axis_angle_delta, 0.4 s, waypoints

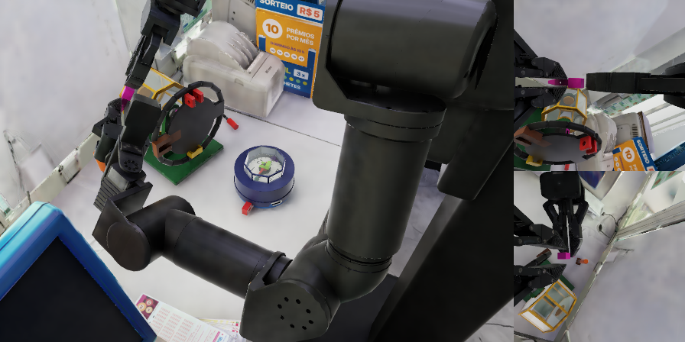R 478 95 326, 42 30 -86, 54 -84 -3, 27. L 497 126 266, 61 -77 -19, -73 -45 -52, 12. Camera -21 596 847, 27 -58 -77, -90 -43 0

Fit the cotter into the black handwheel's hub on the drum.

right position: 1.0 0.9 -2.5; rotation: -0.36 0.91 0.20 0.2; gripper: 2.6
left rotation: -0.41 -0.40 0.82 0.1; gripper: 0.0
